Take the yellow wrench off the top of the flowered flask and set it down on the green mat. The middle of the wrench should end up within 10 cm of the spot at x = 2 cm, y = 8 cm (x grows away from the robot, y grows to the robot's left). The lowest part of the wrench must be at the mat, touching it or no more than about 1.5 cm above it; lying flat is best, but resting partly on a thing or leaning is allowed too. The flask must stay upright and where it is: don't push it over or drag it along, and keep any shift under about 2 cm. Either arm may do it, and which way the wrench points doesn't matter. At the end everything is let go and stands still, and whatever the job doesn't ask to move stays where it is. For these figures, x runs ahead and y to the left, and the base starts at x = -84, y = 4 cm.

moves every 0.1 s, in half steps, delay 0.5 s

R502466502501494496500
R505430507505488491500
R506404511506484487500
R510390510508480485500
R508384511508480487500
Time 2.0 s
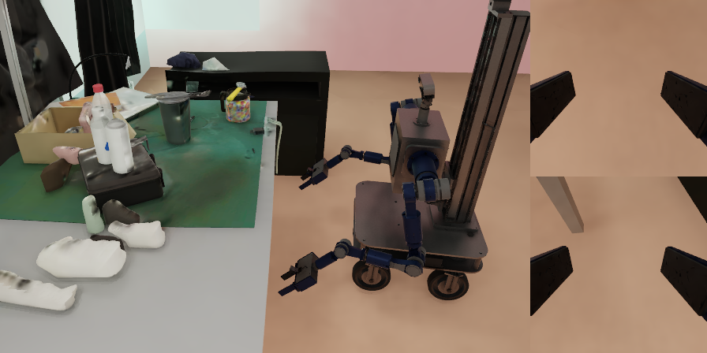C533 R551858790428569513516499599086e678807771 L518858591427568508515505599086e645807570 E500512

R508386511508482487500
R508386513508480485500
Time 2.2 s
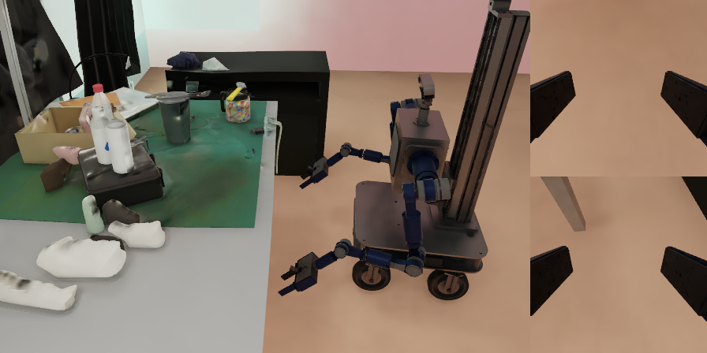C533 R552851790431571510512498599086e676806774 L518858591427568508515505599086e645807570 E500512

R508384513508480485500
R507382515510482486500
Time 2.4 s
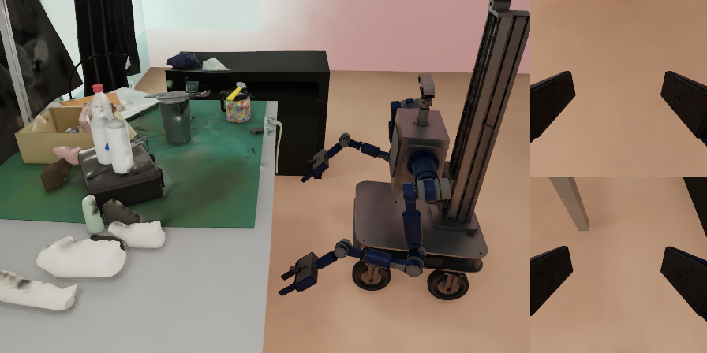C533 R553840791435576506504495600086e671804781 L518858591427568508515505599086e645807570 E500512

R506384511508482487500
R506384511508480487500
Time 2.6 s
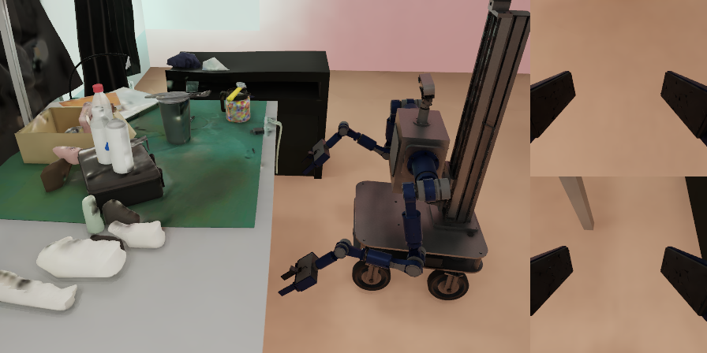C533 R554827791439579503497493600086e664801789 L518858591427568508515505599086e645807570 E500512

R508384513508480487500
R508384513506482485500
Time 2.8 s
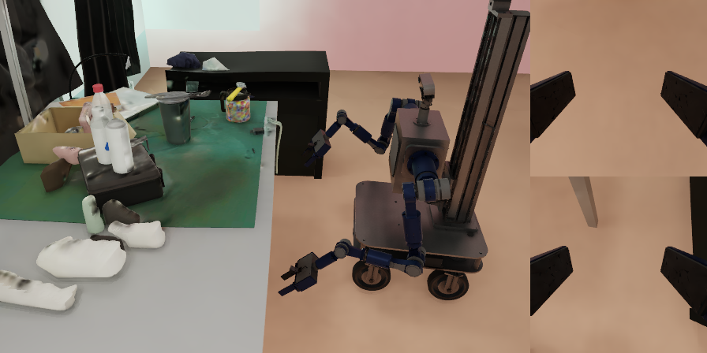C533 R556815792444583500488492599086e654796796 L518858591427568508515505599086e645807570 E500512

R506386511506482485500
R506384511508482486500
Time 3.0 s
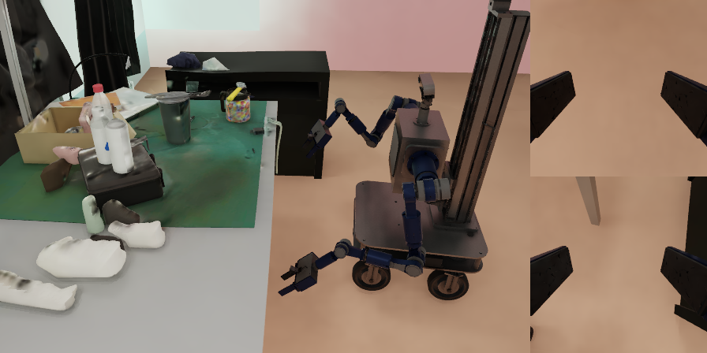C533 R556802793449586499481490598086e644788802 L518858591427568508515505599086e645807570 E500512

R506384511508482486500
R508386511506482487500
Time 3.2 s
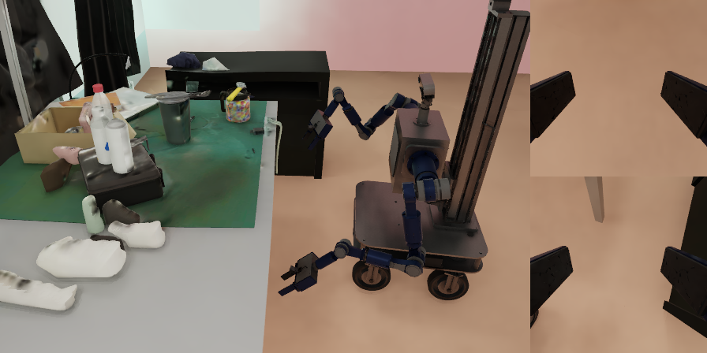C533 R558790794454589497472489595086e634778807 L518858591427568508515505599086e645807570 E500512

R508386511506482485500
R508386513508482485500
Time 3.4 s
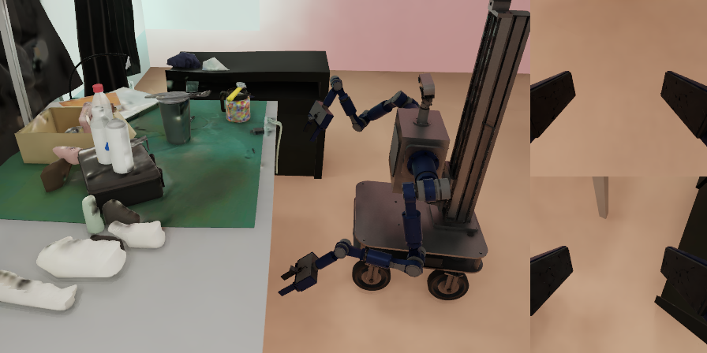C533 R559778795461592495464490593086e626766809 L518858591427568508515505599086e645807570 E500512

R508384511508482486500e490364500
R506386511506482487500e501360492
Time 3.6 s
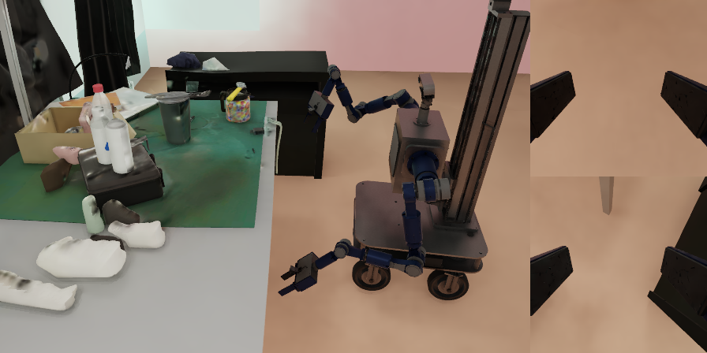C533 R560765796466594495457490590086e620754811 L518858591427568508515505599086e645807570 E500512

R508386513506482487500
R508384511508484485500
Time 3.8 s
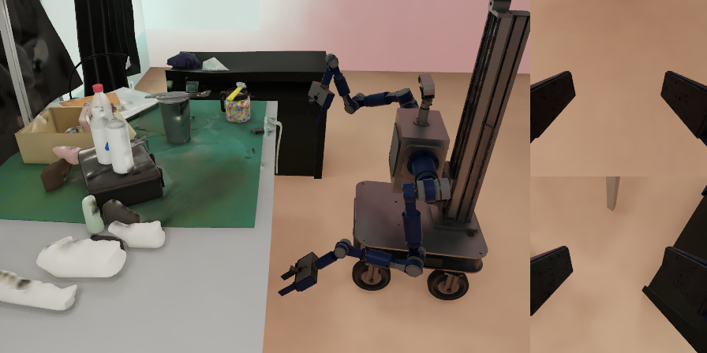C533 R561753797473596494449491586086e616740811 L518858591427568508515505599086e645807570 E500512

R508386509508484485500
R508384511506484487500
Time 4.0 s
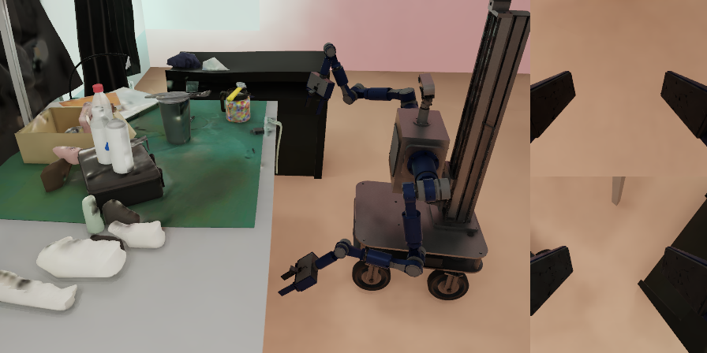C533 R562741798479598495443492582086e614726810 L518858591427568508515505599086e645807570 E500512

R514388510509484494500
R515424508508486488500e511386421
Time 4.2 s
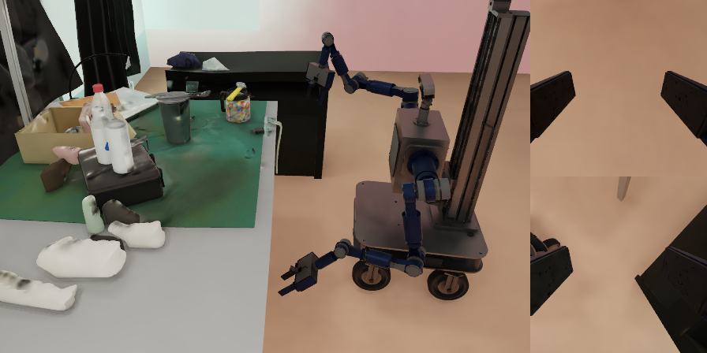C533 R563729799485599495436494577086e614710808 L518858591427568508515505599086e645807570 E500512

R509428507506496497500e483432450 L500496500
R497448507499500494500e475452470
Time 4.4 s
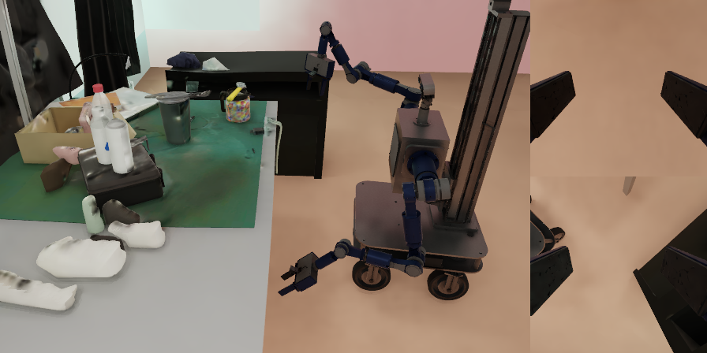C533 R564716800492600496430497572086e616693801 L518858591427568508515505599086e645807570 E500512

R507428507502498502500e495434468 L500504500
R504448510502498498500 L500508502
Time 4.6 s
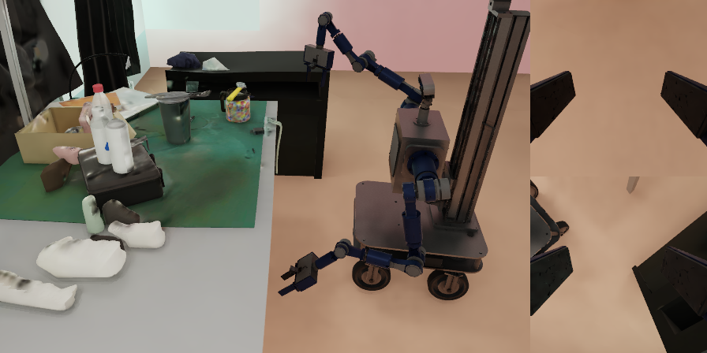C533 R565706801495600498426497567086e620677791 L518859591428569508515505599086e645805570 E500512

R495476507499500492500e483456483 L504516501
R498460511499502492500e489448482 L502516502
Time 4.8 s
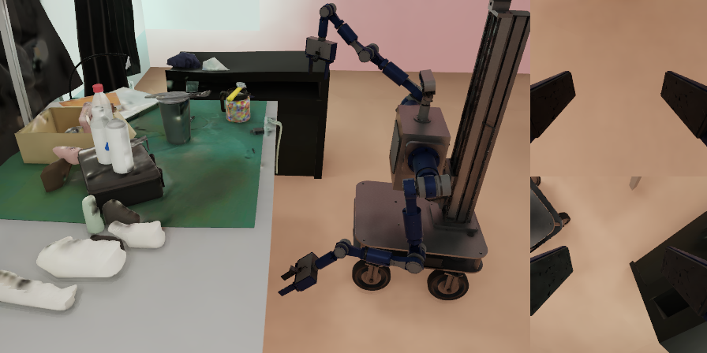C533 R566700801497600500424498565086e621667786 L518858592428568508515505599086e645801571 E500512

R506430511503502504500e504430479 L502518502
R499450508500502498500e498442486 L503520504
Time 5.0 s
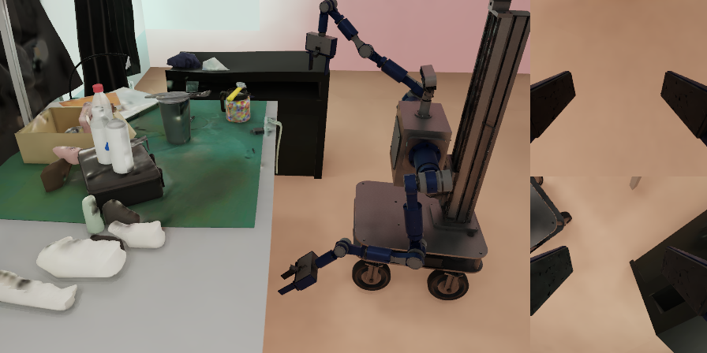C533 R567693801497600500424498565086e621662784 L517856591427568507515505599086e645796572 E500512

R495484507e490472488 L505520503
R497498507e494488487 L503518504
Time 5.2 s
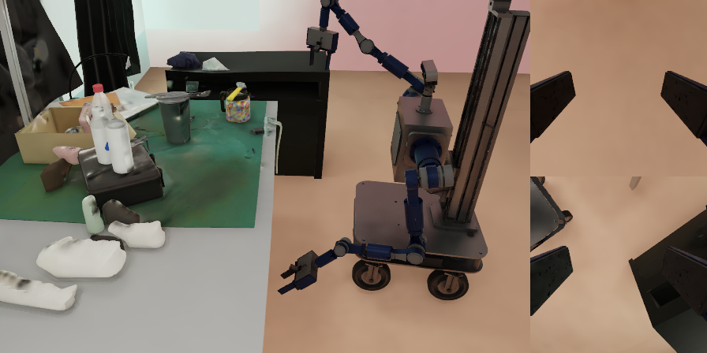C533 R567690801499600499424499565086e620657784 L517856591427568507515505599086e644791573 E500512

R499500504 L503522504
R499500504 L505524503
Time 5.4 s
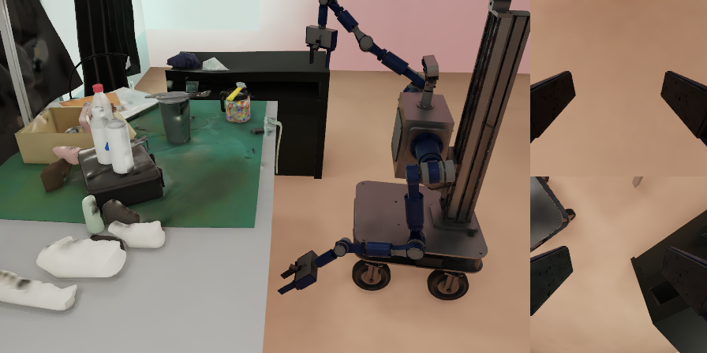C533 R568683802498600500424498565086e620652783 L517856591427568507515505599086e643786575 E500512

R499500504 L502518502
R499500506 L500510500
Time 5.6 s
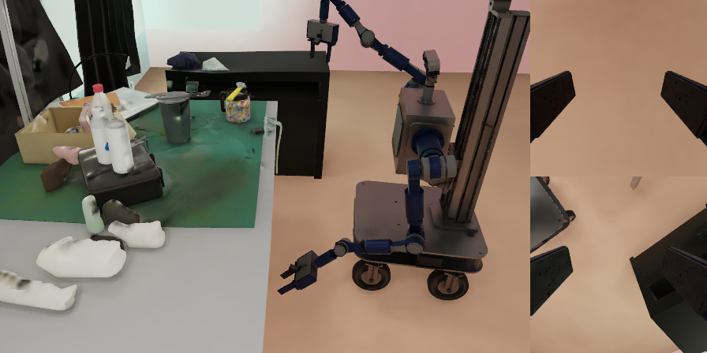C533 R568681802500600499424501565086e620648783 L517855591427568507515505599086e643782576 E500512

R499500504 L500506500
hold
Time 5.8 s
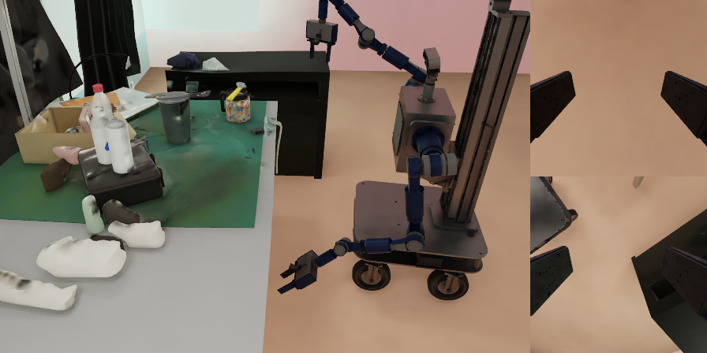C533 R568681802500600499424501565086e619647782 L517856591427568507515505599086e642781577 E500512

hold
hold
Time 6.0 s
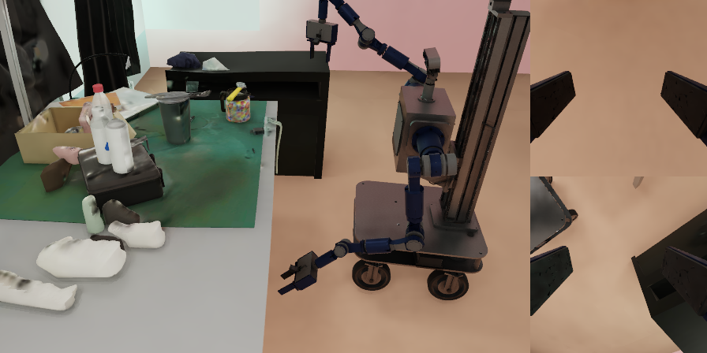C533 R567681802500600499424501565086e619647782 L518858591428569507515505599086e642781577 E500512

hold
E370542
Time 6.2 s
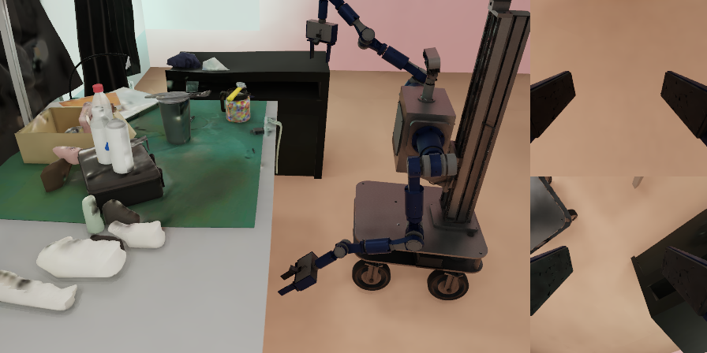C533 R567681802500600499424501565086e619647782 L518858591428568507515505599086e642781578 E500512

E370542
E416515
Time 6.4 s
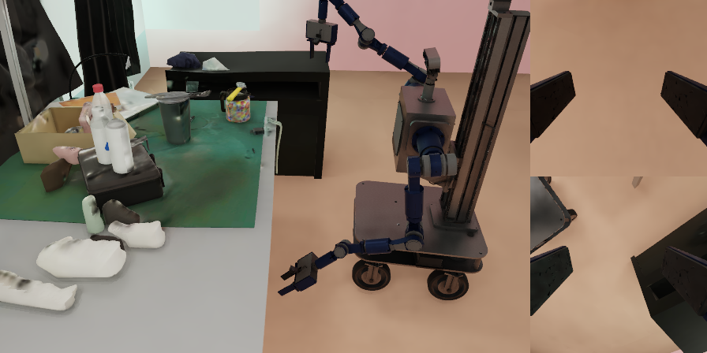C533 R567681802500600499424501565086e619647782 L518858591428569507515505599086e642781578 E500512

E478501
hold
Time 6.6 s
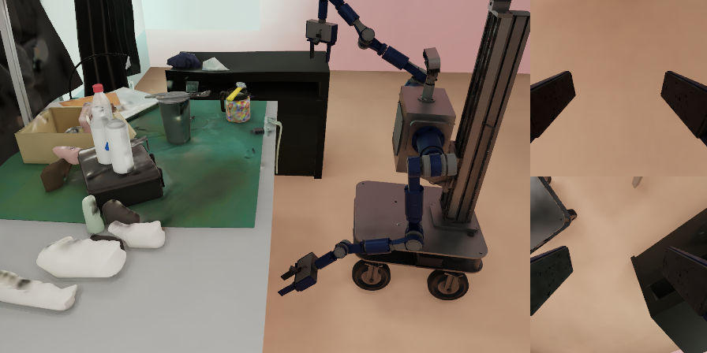C533 R567681802500600499424500565086e619647782 L518858591428569507515505599086e642781578 E495514

hold
B505501507
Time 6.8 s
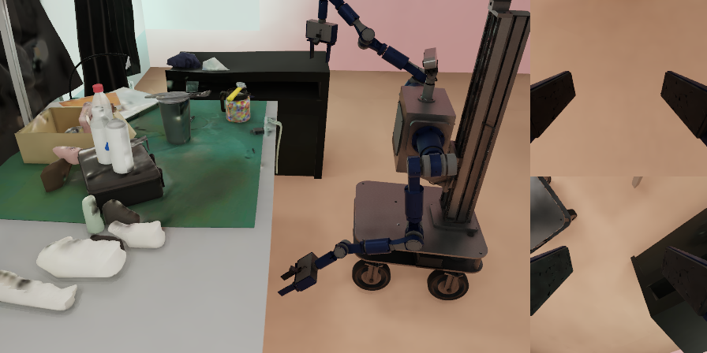C533 R567681803500600499424500565086e619647782 L518858591428569507515505599086e642781578 E483518

B509503512
B514504517
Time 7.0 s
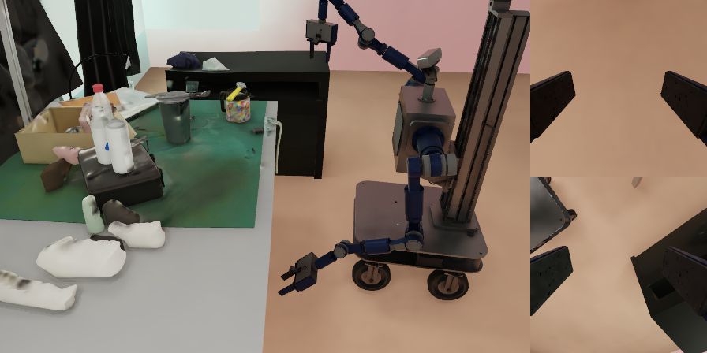C533 R567681803500600499424500565086e619647782 L518858591428569507515505599086e642781578 E474520

B517505519
B518506520
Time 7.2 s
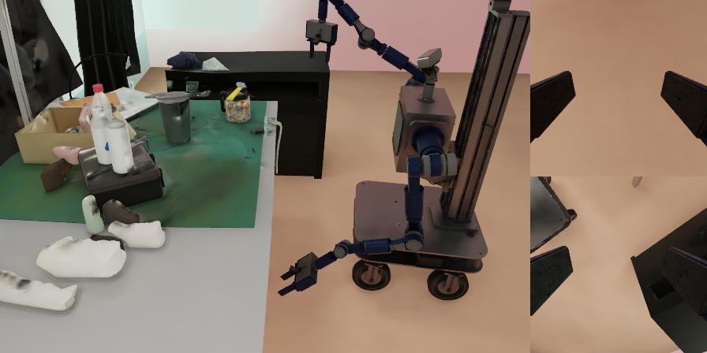C533 R567681802500600499424500565086e618647782 L518858591428568507515505599086e642781578 E474520

B518506520
B518506521
B518506521
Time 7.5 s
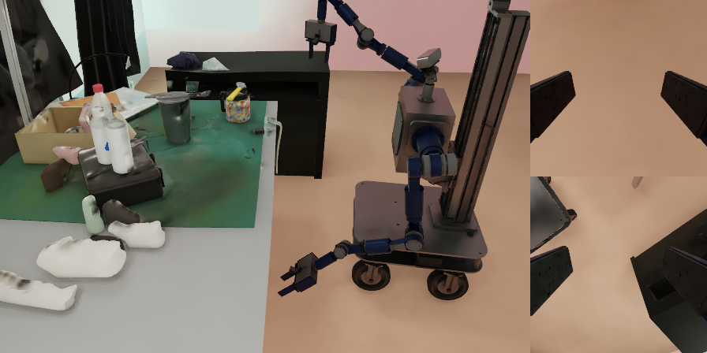C533 R564681801500600499423500564086e616647781 L517858589427568506514505599086e642781577 E474520

B518506521
B518506520
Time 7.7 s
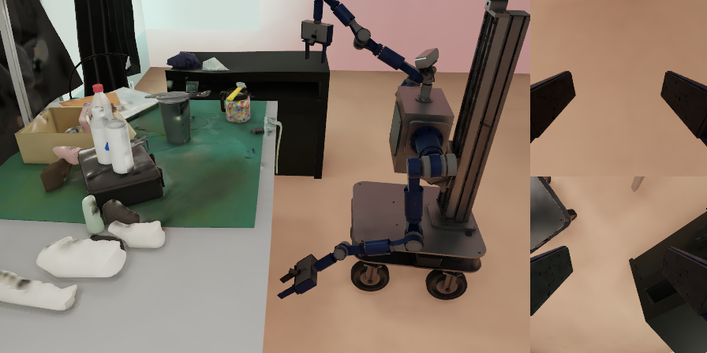C533 R559681798500600499422500562086e611647780 L516858586427568505512505599086e641781576 E474520

B518506520
B519506520
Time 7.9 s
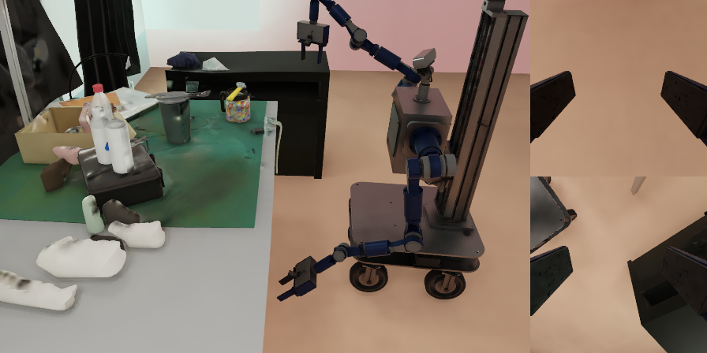C533 R553681795500600499420500560086e605647778 L515858581427568503509505599086e640781575 E474520

B519506520
B519506521
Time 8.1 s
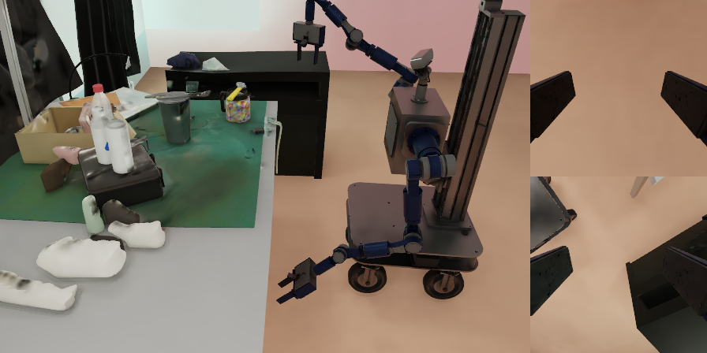C533 R549681793500600499419500559086e602647776 L515858579427568502508505600086e640781574 E474520

B518506521
B518506520
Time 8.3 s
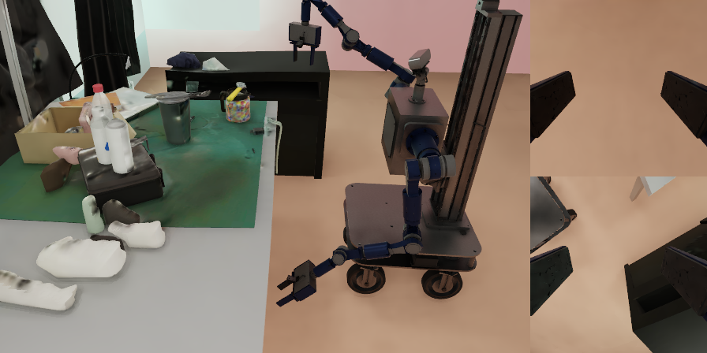C533 R544681790500600499418500558086e597647774 L514858575427568501506505600086e639781573 E474520

B518505520
B518505520
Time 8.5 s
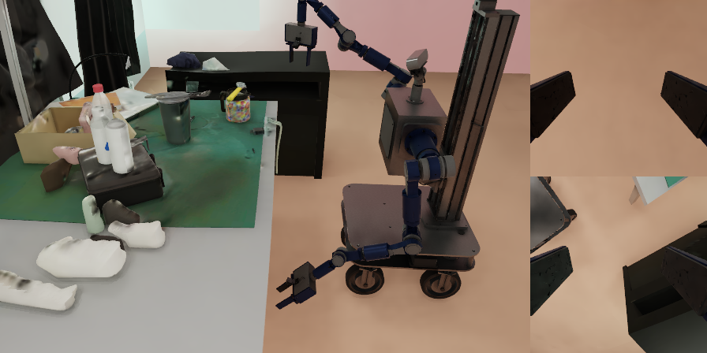C533 R538681786500600499417500556086e591647772 L513858571427568499503505600086e638781572 E474520

B518505520
B518506521
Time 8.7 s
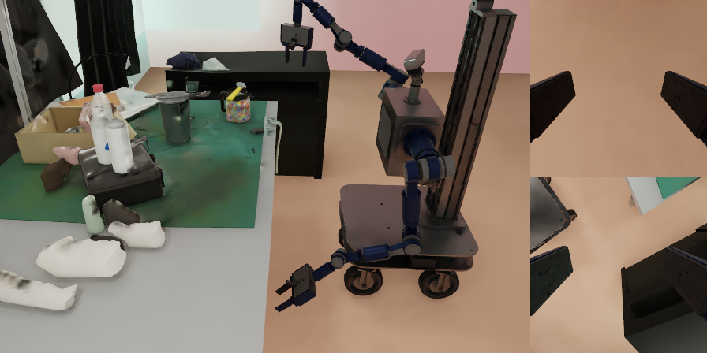C533 R534681784500600499416500554086e588647771 L513858568427568498502505600086e638781571 E474520

B518506521
B518506520
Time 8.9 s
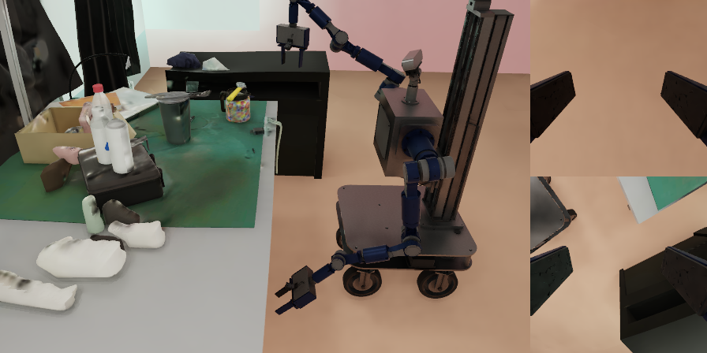C533 R529681781500600499415500553086e583647769 L512858565427568496500505600086e637781570 E474520

B518506520
B518506520
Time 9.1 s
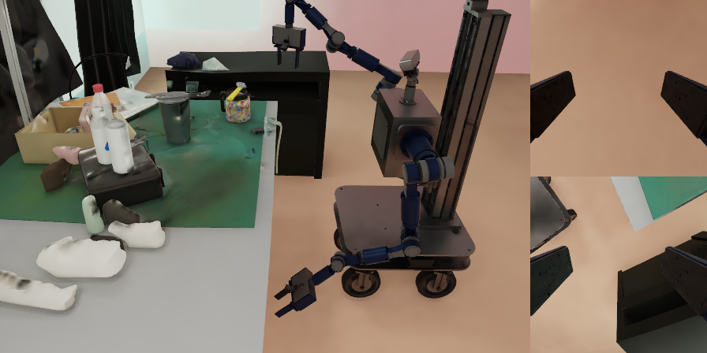C533 R525681778500600499414500551086e579647767 L512858561427568495498505600086e637781569 E474520

B519506520
B519505521
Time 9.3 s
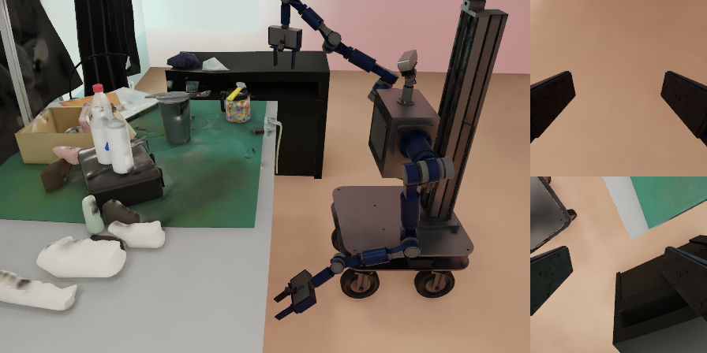C533 R520681775500600499413500549086e575647764 L512858558427568493496505600086e636781568 E474520

B519505521
B518505521
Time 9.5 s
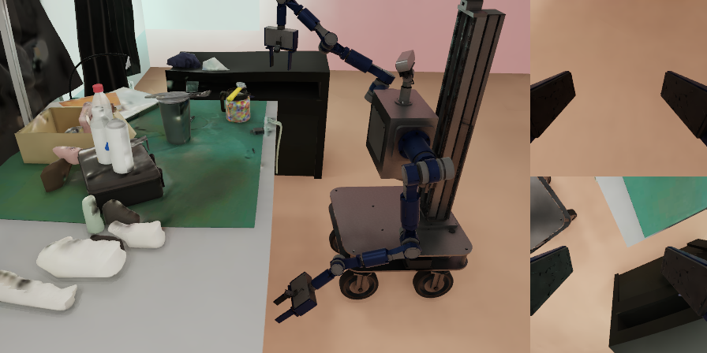C533 R515681771500600499412500548086e570647762 L512858554428568492494505600086e636781567 E474520

B518506520
B518506520
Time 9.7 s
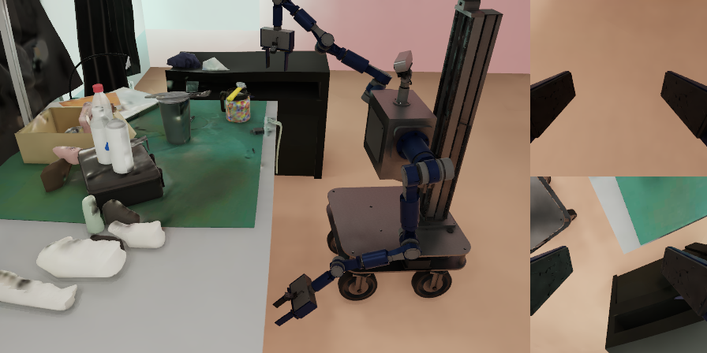C533 R511681768500600499411500546086e566647760 L511858551428568491492505600086e635781566 E474520

B518506520
B518506520
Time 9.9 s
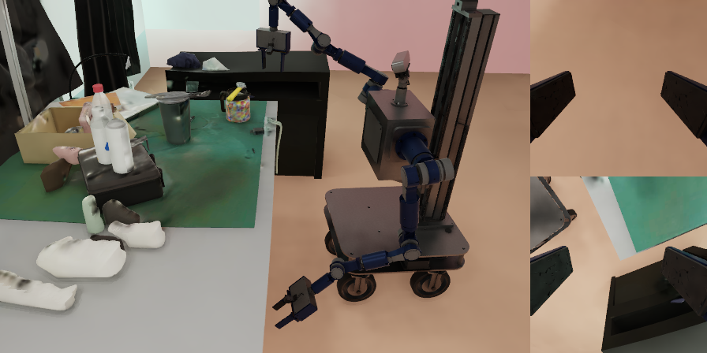C533 R506681764500600499410500544086e562647757 L511858547428568489490505599086e635781565 E474520

B518505521
B518505521
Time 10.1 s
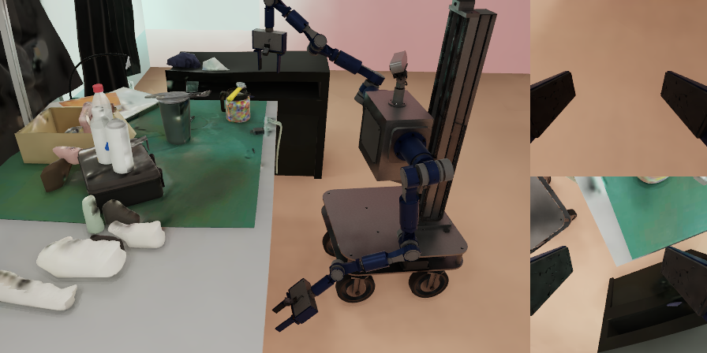C533 R501681760500600499409500542086e556647754 L511858543428568487487505599086e634781564 E474520

B519505521
B519506520
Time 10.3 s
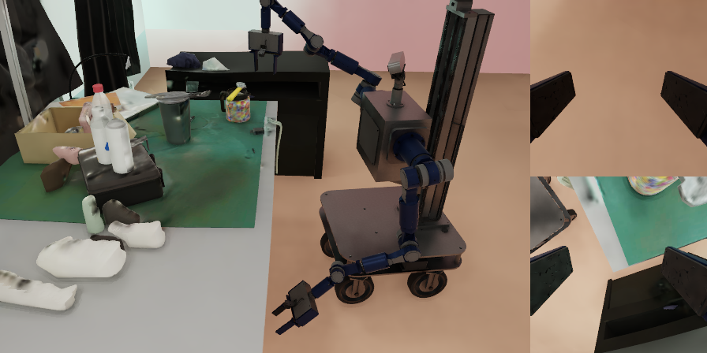C533 R498681757500600499409500540086e553647752 L511858540428568486486505599086e634781563 E474520

B519506520
B518506520
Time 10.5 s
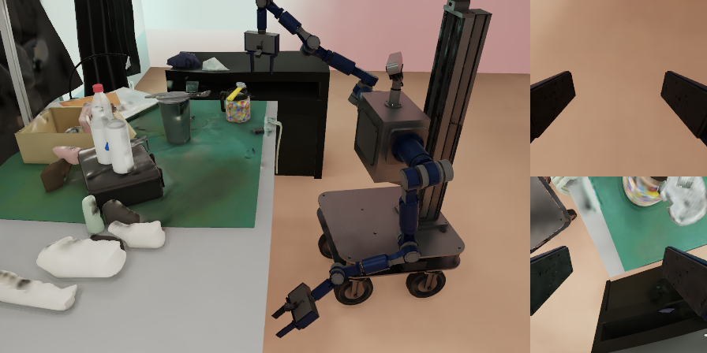C533 R493681752500600499408500538086e548647748 L511858536429568484483505598086e634781562 E474520

B518505520
B518505520
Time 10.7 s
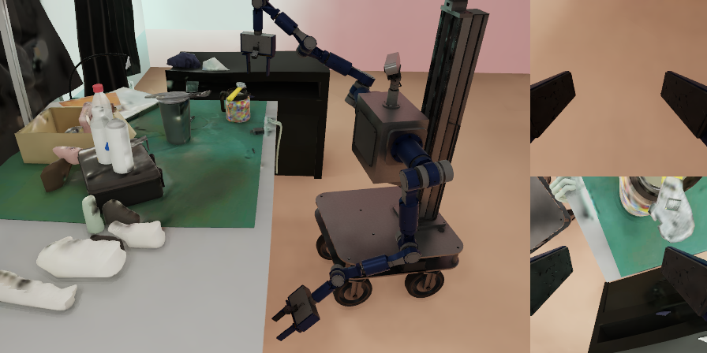C533 R490681749500600499407500537086e545647746 L512858533429568483482505598086e633781561 E474520

B518505521
B518505521
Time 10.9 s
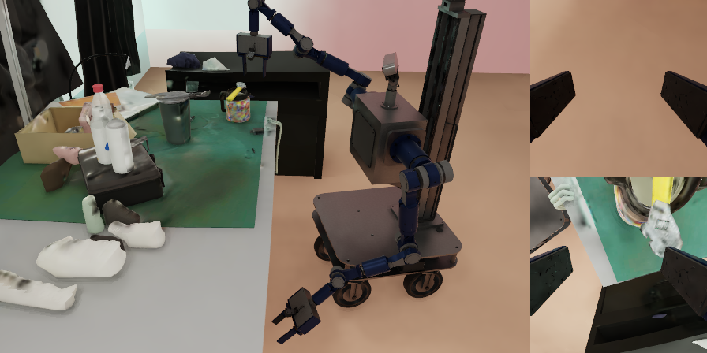C533 R485681745500600499406500535086e541647743 L512858530429568482480505598086e633781560 E474520

B514504515
B509503509
